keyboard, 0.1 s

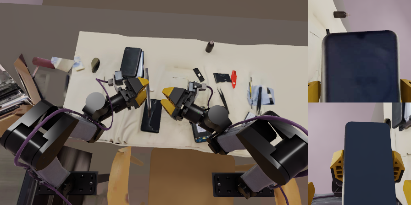R 37 683 235, -85 -1 52, -2 100 -1, 93. L -30 698 273, 85 4 52, 2 -100 5, 80. Camera 823, 0 95 30, 100 0 0

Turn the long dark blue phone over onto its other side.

L> x15
